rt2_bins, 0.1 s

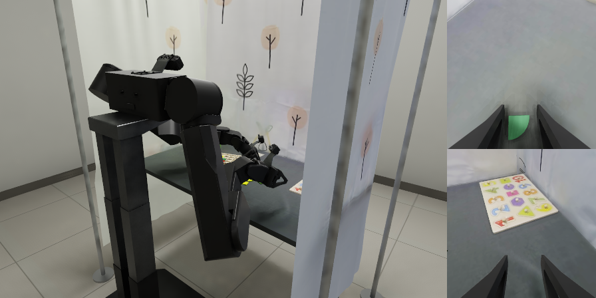R 332 -300 114, 82 -34 -45, -39 -92 0, 38. L 592 -36 20, 40 -56 -73, -83 -56 -2, 37. Camera -559 -776 589, 72 60 -34, 64 -77 0

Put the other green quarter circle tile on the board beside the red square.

0 128 128 128 128 128 128 157 127 130 127 130 130 130 159
